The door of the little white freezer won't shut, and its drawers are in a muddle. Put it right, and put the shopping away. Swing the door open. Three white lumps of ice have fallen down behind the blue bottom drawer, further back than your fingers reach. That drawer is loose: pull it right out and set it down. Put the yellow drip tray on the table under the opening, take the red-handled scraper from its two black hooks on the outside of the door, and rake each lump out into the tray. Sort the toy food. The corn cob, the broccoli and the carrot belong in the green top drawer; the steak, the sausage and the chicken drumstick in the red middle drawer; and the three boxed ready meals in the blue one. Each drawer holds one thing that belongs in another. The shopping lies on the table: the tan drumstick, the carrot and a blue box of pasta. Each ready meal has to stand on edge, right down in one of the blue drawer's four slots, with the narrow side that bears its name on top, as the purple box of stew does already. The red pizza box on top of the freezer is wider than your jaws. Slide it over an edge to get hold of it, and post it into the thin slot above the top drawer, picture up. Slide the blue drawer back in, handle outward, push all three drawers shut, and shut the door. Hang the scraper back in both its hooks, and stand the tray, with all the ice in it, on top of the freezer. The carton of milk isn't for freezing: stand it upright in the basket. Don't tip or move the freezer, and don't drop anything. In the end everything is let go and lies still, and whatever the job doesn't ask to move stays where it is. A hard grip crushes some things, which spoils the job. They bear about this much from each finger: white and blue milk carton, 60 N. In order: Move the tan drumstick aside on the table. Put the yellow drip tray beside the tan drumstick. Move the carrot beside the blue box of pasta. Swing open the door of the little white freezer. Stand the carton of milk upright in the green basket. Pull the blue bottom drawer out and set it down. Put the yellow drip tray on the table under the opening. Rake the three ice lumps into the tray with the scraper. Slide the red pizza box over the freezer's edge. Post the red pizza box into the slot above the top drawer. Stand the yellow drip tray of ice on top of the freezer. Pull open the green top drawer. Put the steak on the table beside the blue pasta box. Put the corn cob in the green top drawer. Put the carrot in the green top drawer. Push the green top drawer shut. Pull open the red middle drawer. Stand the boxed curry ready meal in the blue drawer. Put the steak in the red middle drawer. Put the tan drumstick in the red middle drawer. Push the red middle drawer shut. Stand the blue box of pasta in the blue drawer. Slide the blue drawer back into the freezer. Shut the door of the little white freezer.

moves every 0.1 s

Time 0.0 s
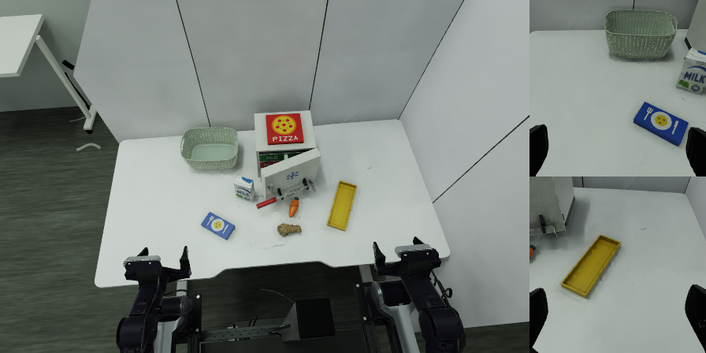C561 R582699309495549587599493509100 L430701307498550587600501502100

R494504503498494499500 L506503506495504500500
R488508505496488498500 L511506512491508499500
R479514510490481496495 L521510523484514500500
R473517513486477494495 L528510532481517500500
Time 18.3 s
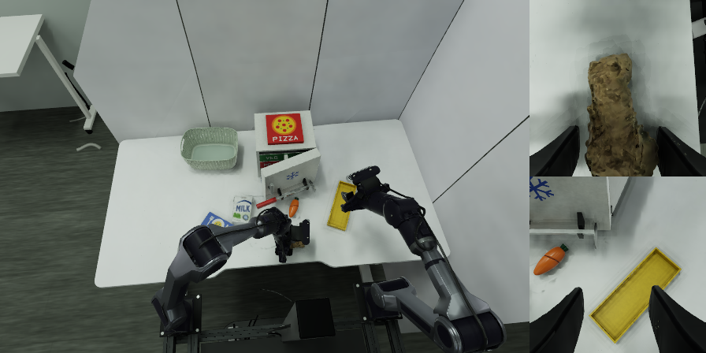C561 R561708351474576559591499542047 L515759325517599498490500400054

R501494501
R501494501
R500494501
R500495501
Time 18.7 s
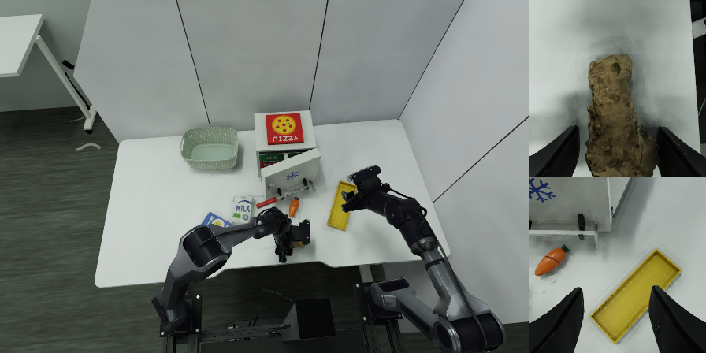C561 R561707351473576559591500542047 L515759325517599498490500400054

R500496501
R500497501
R500498501
R500498501
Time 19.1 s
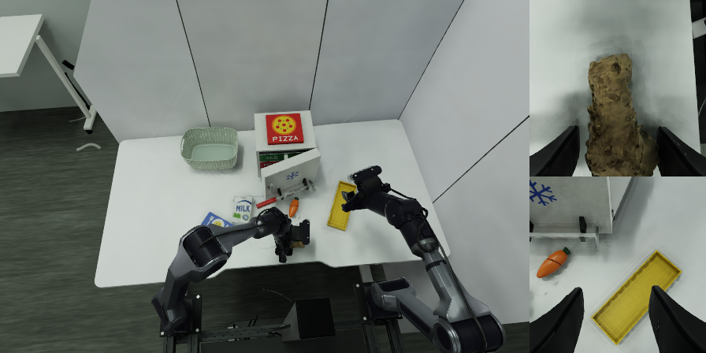C561 R561706351472575560591500542047 L515759325517599498490500400054

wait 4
R500508503498505500500 L500485500
R499518505495510500500 L499470500
R497532507491518500492 L483458505502491496500
R497545507488523499492 L468453510504482493500
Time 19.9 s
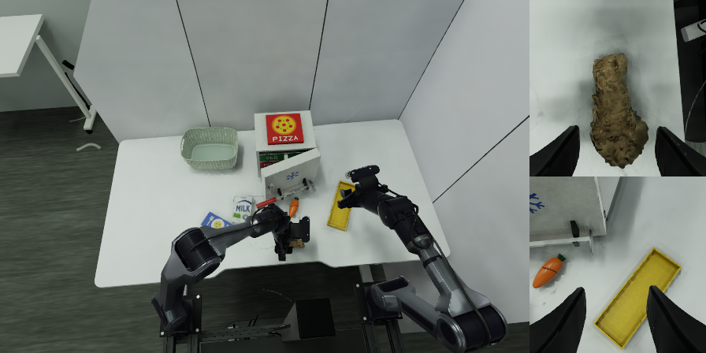C561 R560711353479577560596503529042 L513750325519598499494501400054

R497551507486526499489 L452457515506474490500
R498552508486528499492 L445463518507470489500
R498552508486528499489 L444465520508469488500
R498551507486528499492 L444465521508468487500
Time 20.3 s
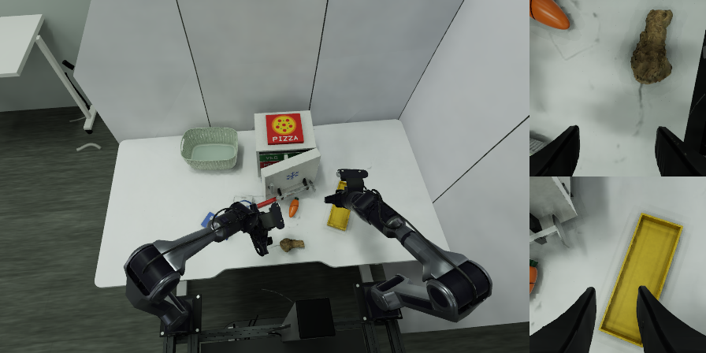C561 R559725356496585552600505501029 L497738329527596512522506403054

R498547507487527499493 L444465521508468487500
R498545506487526499500 L444465520508468487500
R500537504489521498500 L444465519508469487500
R501530501491517497500 L444464519509469487500
